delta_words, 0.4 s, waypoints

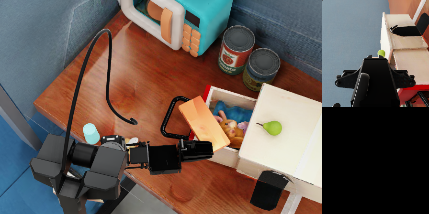R 81 764 258, 100 3 9, -3 100 0, 9. Camera 915, 0 91 41, 100 0 0

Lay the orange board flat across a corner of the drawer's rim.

R right 11 down 25 away 2 cw 4 tipright 1 close 9
